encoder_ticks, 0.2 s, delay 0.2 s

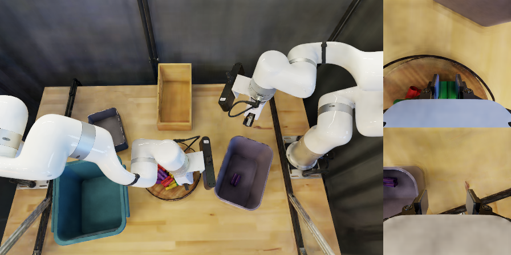R joints 163 44 -184 22 -4 65 6, 96 -306 194, 0 0 -100, 91 -41 0, 59. L joints -21 34 14 76 -12 30 -3, -79 -79 46, 1 -21 -98, -100 -5 0, 28. Camera -320 -88 991, 43 0 -90, -4 -100 -1
3899,2549,-49,2298,2000,2789,2117,59,1805,2438,2211,2911,1909,2384,2015,28

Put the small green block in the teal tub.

3899,2549,-49,2298,2000,2789,2117,60,1794,2386,2226,2916,1931,2440,2002,0
